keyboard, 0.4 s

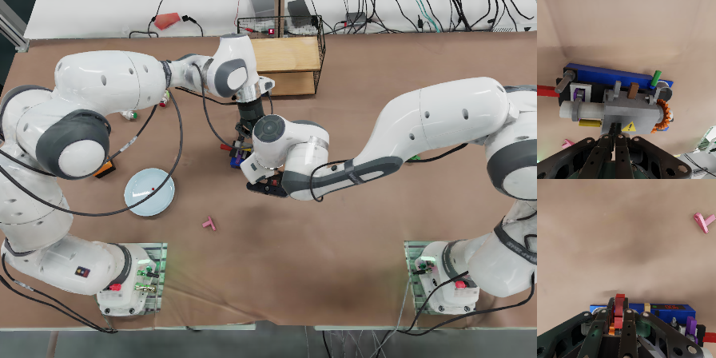R 3 913 314, 1 100 -1, -98 2 21, 14. L -51 899 446, 14 88 -45, 99 -14 1, 0. Camera 1055, -2 94 33, 100 2 0

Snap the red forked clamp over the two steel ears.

R> a1 f9 w8 x14
